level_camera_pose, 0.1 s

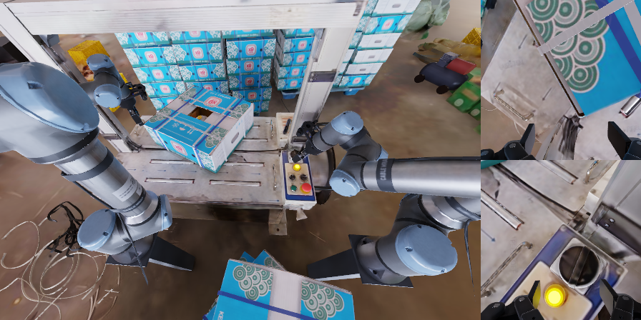R 256 647 495, -20 93 30, 81 -1 58, 75. L -548 564 701, -10 98 17, 52 19 -83, 87. Camera 757, -3 80 60, 100 4 0
R564662374480593530581499558075 L363641425490598517552519417087

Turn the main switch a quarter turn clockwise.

R565662379477591534574493567075 L363641425490598517552519417088
